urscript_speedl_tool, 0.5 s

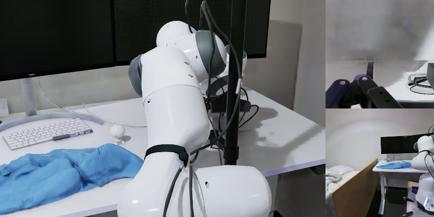R 192 550 1366, -10 83 55, -99 -2 -15, 66. Camera 567, 0 36 93, 100 0 0

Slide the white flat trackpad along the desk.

speedl(in_tool([0.000, 0.000, 0.000, 0.00, 0.00, 0.00]), a=5)
rq_move(65)
